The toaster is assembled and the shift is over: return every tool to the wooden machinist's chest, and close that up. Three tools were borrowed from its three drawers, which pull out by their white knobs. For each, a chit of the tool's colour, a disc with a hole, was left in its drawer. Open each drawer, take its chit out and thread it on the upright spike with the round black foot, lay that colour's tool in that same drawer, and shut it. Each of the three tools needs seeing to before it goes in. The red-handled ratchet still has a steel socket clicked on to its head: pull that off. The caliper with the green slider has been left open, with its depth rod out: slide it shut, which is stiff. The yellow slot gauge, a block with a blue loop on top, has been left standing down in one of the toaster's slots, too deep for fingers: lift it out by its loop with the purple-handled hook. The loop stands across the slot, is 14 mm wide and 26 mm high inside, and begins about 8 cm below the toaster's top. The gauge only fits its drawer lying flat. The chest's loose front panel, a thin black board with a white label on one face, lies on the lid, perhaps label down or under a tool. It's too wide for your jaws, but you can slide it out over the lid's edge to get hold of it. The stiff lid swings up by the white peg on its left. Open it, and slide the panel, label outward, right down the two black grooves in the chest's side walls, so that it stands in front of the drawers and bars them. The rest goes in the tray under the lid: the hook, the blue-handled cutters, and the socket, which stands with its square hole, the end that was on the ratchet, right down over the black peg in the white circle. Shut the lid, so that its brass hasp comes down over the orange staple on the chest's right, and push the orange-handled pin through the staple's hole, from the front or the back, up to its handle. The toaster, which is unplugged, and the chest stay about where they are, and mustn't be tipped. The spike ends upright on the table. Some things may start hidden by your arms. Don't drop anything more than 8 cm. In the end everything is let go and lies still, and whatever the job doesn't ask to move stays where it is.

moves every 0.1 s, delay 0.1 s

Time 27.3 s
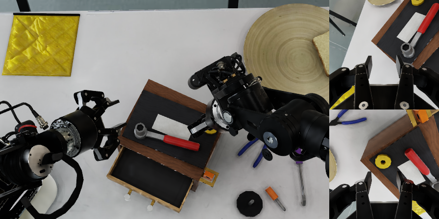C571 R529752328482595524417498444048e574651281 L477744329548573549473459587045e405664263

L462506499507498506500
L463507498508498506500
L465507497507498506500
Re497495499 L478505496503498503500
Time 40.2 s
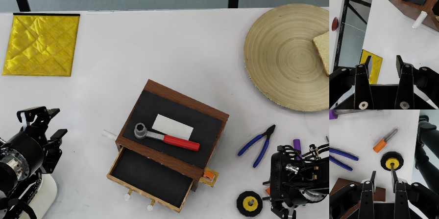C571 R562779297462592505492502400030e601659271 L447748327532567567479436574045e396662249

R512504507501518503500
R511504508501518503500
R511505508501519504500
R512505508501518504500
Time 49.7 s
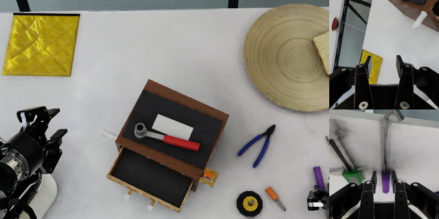C571 R597796301490587549402499481017e614675260 L447748327532567567479436574045e396662249

R499501500500500500483
R499500499500500500485
R499500499500500500485
R500500499499500500485
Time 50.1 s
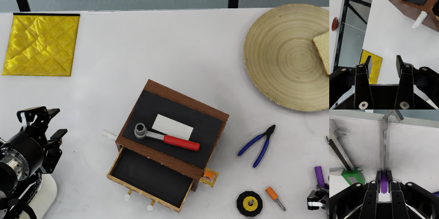C571 R597796301490587549402499481015e613675260 L447748327532567567479436574045e396662249

hold
hold
hold
hold
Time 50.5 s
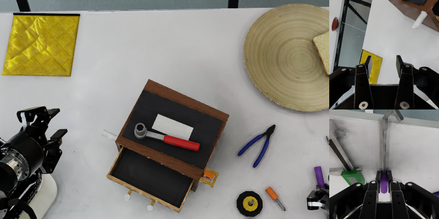C571 R597796301490587549402499481015e614675259 L447748327532567567479436574045e396663249

R500488500 L515498498504506500488
R500476500 L530496496507512501488
R502478505 L525499495504509500493
R493478506502500504490 L523498495505508500500
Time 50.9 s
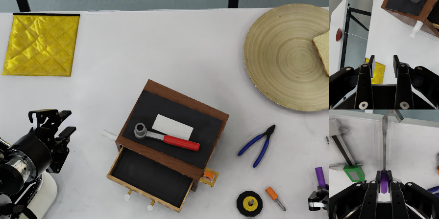C571 R596791300490587547402499481015e615671257 L453747327537563568487431572035e396664251

R483473504500498508490 L526497495507511500500
R483473506500498507490 L527498494505510500500
R480476508501498507490 L524498495505509500500
R472478507500497510490 L526497494507510500500
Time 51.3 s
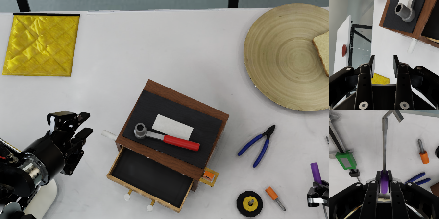C571 R589782300480587546403490478015e617665252 L463746326546558567497425566034e398666253

R470479507500496510490 L526498494507510500500
R470480507500496509490 L526498493506510500500
R469480506499496510490 L527498493506510501500
R469480506499496510490 L526498494507509501500
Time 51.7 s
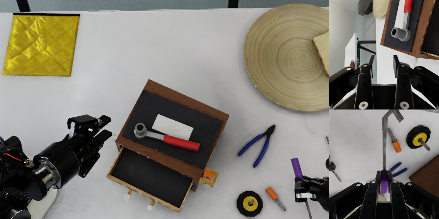C571 R574774301463584541408473473015e617662251 L475744325557551565508418557034e400669257

R470480506500496509490 L527498494507509500500e505513506
R469479505500496509490 L527499492507510500500e505515504
R468480505499496509490 L524502490506509500500
R468480504499495509490 L525501491506509499500
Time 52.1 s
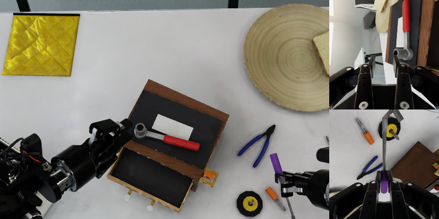C571 R561766301450579537414460469016e616660251 L486743323565544562516412546034e403673260

R468479503499495509490 L527501491507510499500
R468479503499495509490 L526502491507509500500
R468479503499495509490 L526501490507509500500e507518503
R469479503499495509490 L527501489508510499500e507520501
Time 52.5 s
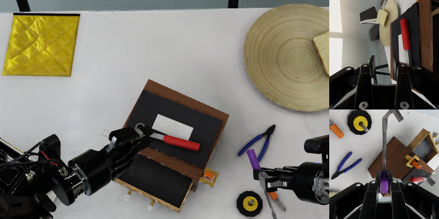C571 R550759301439573531421449465016e615660253 L496742321573538558521408534034e406677263

R470479503500495509490 L524507487506509499500
R470479503500496509490 L525504488507509499500
R471480502499496509490 L526501489507508499500
R475482502499496508490 L523501490506507500500
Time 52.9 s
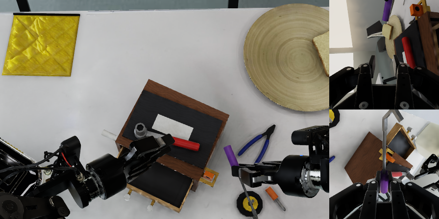C571 R535749301427564524433437462016e613659256 L508742317581530551524405519034e410684264

R482487502500497506490 L517501492505506500500e504514498
R491493502500498502490 L515500494505505499500e502515495
R497498502 L511506492502504500500
R499498502e502503498 L512503493502504500500
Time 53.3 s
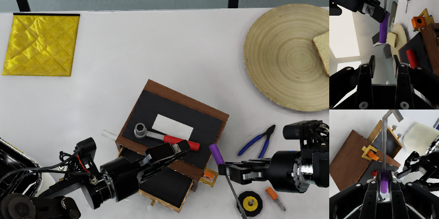C571 R531746300423561521437433461016e612659258 L514742314585527546525404510034e412689265

R499499502e503503498 L511500495503503500500
L509499496503503500500e502509497
L507499497502503500500e500509495
L505504496501502500500
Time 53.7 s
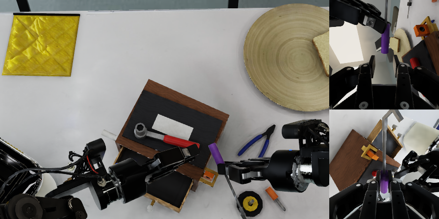C571 R530746301423561521437433461016e612660258 L518742313587525543526403505034e414691265

L506502497
L507500497502502499500
L504500498
L502501499
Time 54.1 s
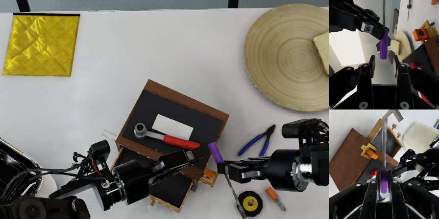C571 R530746301423560522437434460016e612660258 L520742312588524542525403503034e415693264

Le499504497
Le498503496
L499502499
hold
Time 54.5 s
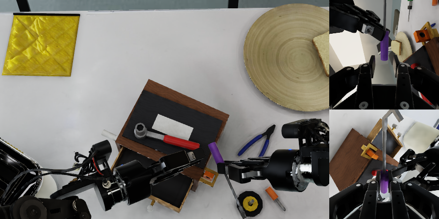C571 R530746301423560522437434460016e612660258 L521742311588524541525403502034e415694264

hold
hold
hold
hold
hold
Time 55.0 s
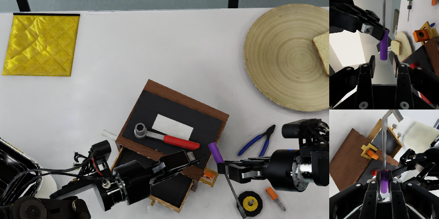C571 R530746301423560522437434460016e612660258 L520742312588524542525403502034e415694264

hold
L507502503500500501500
L512502505
L514500505501501500500
L512500505
L510501504501501501500
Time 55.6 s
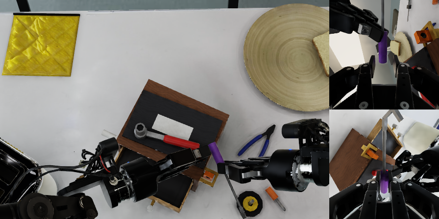C571 R530746301423560522437434460016e612660258 L524743313588525542526403502034e417695265

L508500502
L507499502e504505499
L507500503e504506499
L506504501
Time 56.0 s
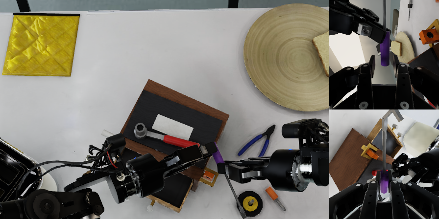C571 R530746301423560522437434460016e612660258 L527743315588525541527404501034e420696266

L507502501
L505501501
L503500501
L501499501
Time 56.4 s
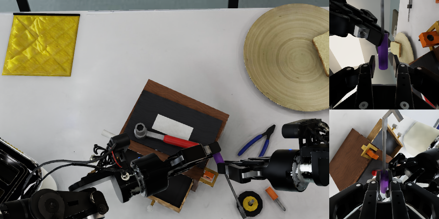C571 R530746301423560522437434460016e612660258 L529744315588525541527404501034e421697266

hold
hold
L501499500500500500465
L501499500500500500465
